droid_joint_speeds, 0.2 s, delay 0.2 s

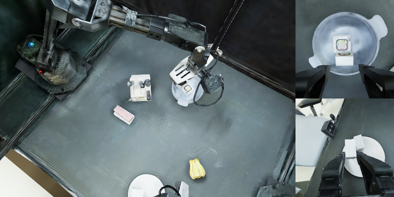R joints 27 2 53 2 -22 15, -197 -96 73, -40 73 -56, 92 31 -25, 21. L joints 27 31 -16 0 73 45, 222 28 76, -1 -1 -100, -94 34 0, 47. Camera -111 -33 706, 29 19 -94, 56 -83 0

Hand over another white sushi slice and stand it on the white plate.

[0.00, 0.15, -0.05, -0.02, -0.04, 0.05, 0.88, 0.00, 0.03, 0.04, 0.00, -0.06, 0.00, 0.30]
